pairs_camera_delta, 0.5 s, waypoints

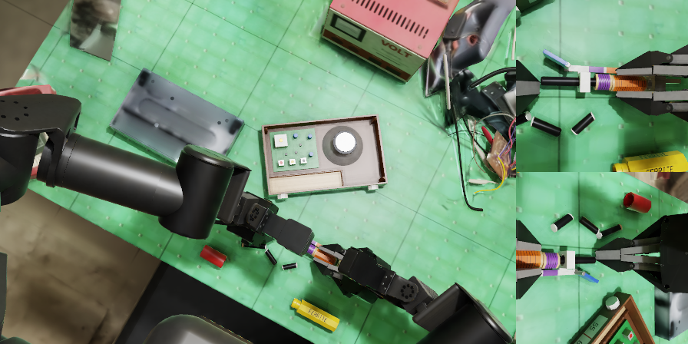R 127 161 1021, -63 -22 75, 47 -87 14, 18. L 24 114 1035, 33 32 89, -47 87 -14, 0. Camera 1059, 0 -16 -99

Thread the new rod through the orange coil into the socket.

R: position x=+1 y=+0 z=+0 grip=-18 | L: position x=+20 y=+10 z=-2 rotation rx=+0.0 ry=+0.1 rz=-0.1
